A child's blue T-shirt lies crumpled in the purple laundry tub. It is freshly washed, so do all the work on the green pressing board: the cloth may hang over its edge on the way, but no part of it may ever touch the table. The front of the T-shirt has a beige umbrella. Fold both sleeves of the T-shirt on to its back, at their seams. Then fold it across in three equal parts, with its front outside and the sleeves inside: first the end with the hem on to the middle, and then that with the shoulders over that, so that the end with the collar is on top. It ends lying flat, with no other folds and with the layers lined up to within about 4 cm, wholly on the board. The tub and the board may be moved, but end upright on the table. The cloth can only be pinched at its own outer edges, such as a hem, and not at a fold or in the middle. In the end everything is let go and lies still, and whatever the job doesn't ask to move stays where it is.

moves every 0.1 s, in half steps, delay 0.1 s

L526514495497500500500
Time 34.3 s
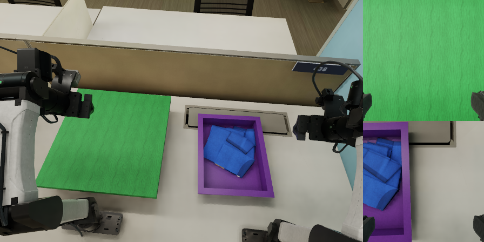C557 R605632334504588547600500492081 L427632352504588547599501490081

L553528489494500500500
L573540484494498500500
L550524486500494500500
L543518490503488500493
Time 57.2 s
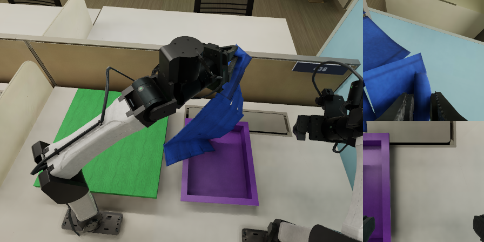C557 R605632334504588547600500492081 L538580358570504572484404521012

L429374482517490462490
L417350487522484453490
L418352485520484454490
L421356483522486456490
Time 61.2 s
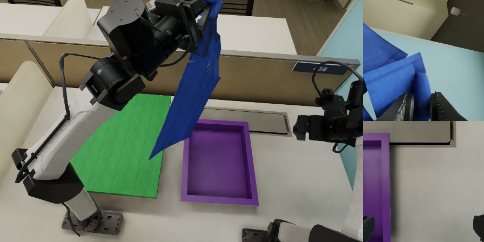C557 R605632334504588547600500492081 L519553363565478573466406502012

L497496497
L497496497
L497496497
L497496497
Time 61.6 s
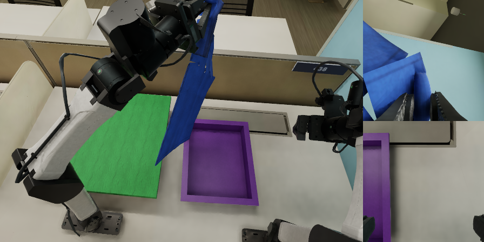C557 R605632334504588547600500492081 L519553363565478573466406502012

L497496497
L497496497
L496496498
L496496498
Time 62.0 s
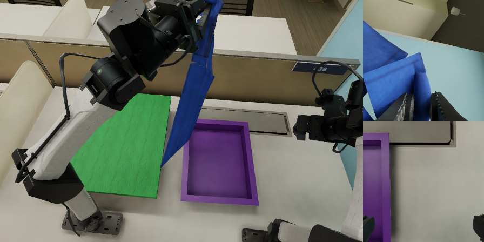C557 R605632334504588547600500492081 L519553363565478573466406502012

L496496498
L497496497
L497496497
L497496497
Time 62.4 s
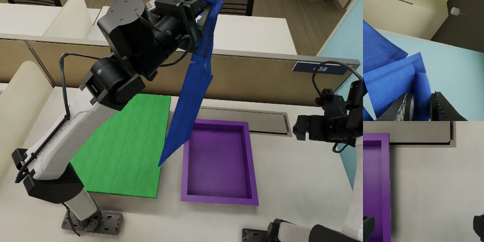C557 R605632334504588547600500492081 L519553363565478573465406502012

L496496498
L496496498
L497496500
L497496497
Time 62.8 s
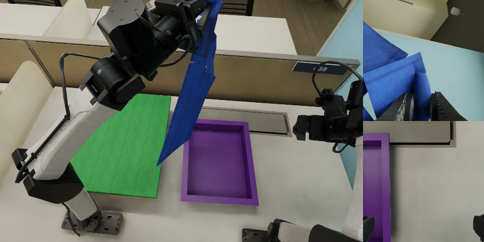C557 R605632334504588547600500492081 L519553363565478573465406502012

L497496497
L496496498
L497498500
hold
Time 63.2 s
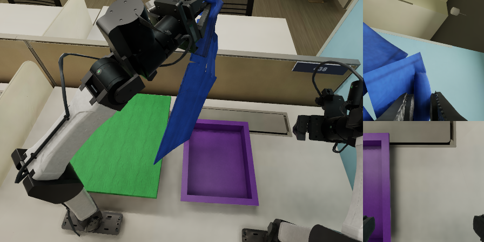C557 R605632334504588547600500492081 L518552363564477573465406501012

hold
hold
hold
hold
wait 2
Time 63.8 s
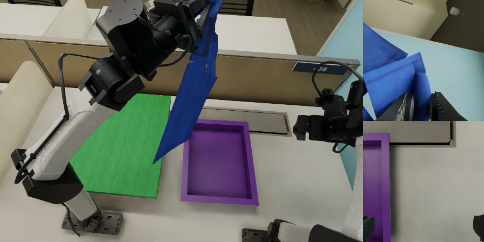C557 R605632334504588547600500492081 L518552363564477573465406501012

hold
hold
hold
hold
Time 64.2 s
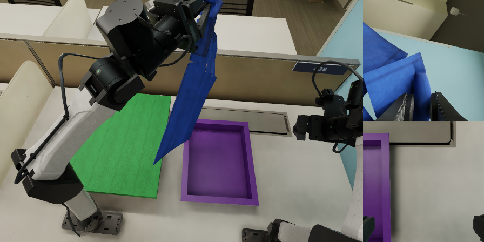C557 R605632334504588547600500492081 L518552363564477573465406501012

hold
hold
hold
hold
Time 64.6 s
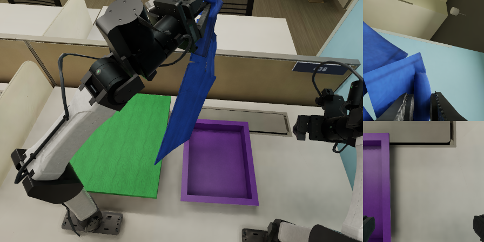C557 R605632334504588547600500492081 L518552363564477573465406501012

hold
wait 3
L470502500497496503490
L441504500494492505490
L414502501491488508490
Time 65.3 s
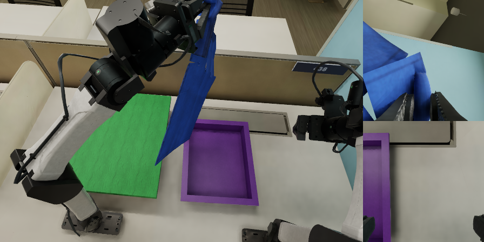C557 R605632334504588547600500492081 L516553363564479574466406502012

L425498498493490507490
L429504497490492507490
L435518500487492509490
L426528508482490513490
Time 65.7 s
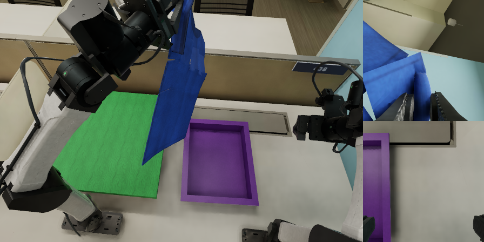C557 R605632334504588547600500492081 L501550362558480579466406501012

L447526505487494512490
L445524502487496512490
L439522499485496511490
L423522503484492512490
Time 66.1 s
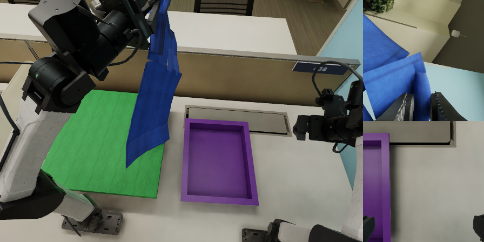C557 R605632334504588547600500492081 L489552364553488584471404504012

L444514495487496509490
L445518494486498508490
L442530499481498506490
L428542507477494508490
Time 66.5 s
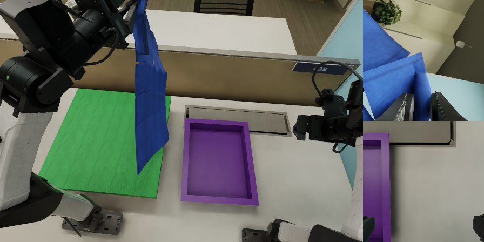C557 R605632334504588547600500492081 L477554364547494588473404508012

L430550510473496503490
L437558512472498502490
L441562513467500500490
L467556511473504500490
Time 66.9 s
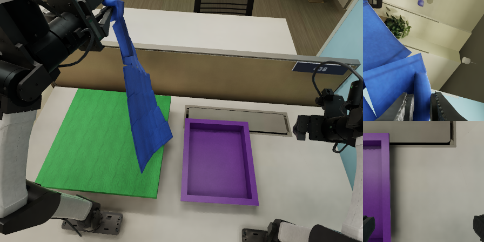C557 R605632334504588547600500492081 L463560366540504591473405516012

L470560514470504500490
L465564516469502499490
L447572522466498499490
L464558517472500499490
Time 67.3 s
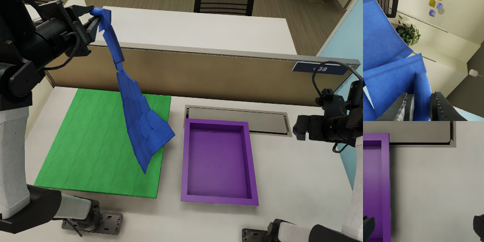C557 R605632334504588547600500492081 L454567368537515592472408526012

L467564506472500502490
L466572496472496505490
L456576491472492505490
L455574468474488510490
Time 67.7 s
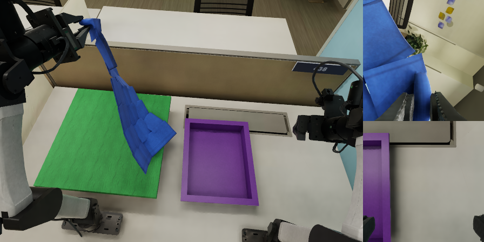C557 R605632334504588547600500492081 L447575368532526591471411535012

L458566449480486513490
L460562436484482518490
L468546453487486515490
L461548460487482518490
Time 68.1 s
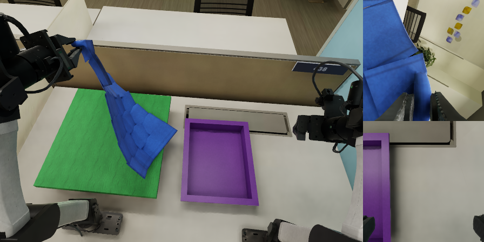C557 R605632334504588547600500492081 L441582357524533591473412539012

L453558467482480519490
L445578458478476520490
L456560467482480516490
L453560470484482512490
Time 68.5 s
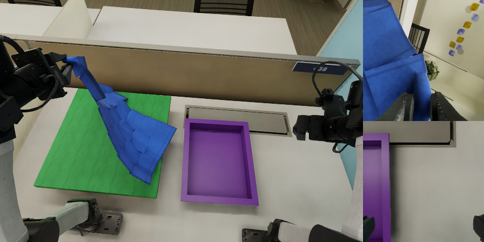C557 R605632334504588547600500492081 L435589350513539591475412541012

L446564479483484511490
L437582482480482508490
L461560490484492506490
L469558493486498505490
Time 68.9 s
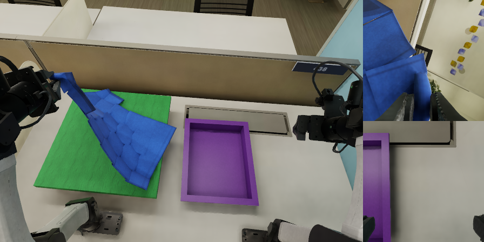C557 R605632334504588547600500492081 L425598346499545590473414543012

L463558496487500504490
L449574495484496501490
L466556499489500500490
L472550502492504500490
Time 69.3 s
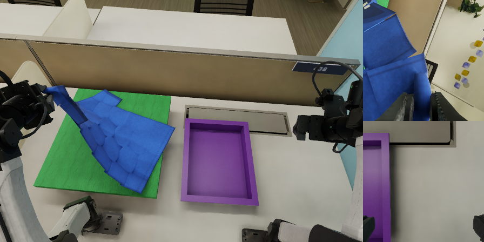C557 R605632334504588547600500492081 L417608343493551586470417546012

L465552500493502501490
L451564497490498501490
L466550499492502500490
L467548500493504501490
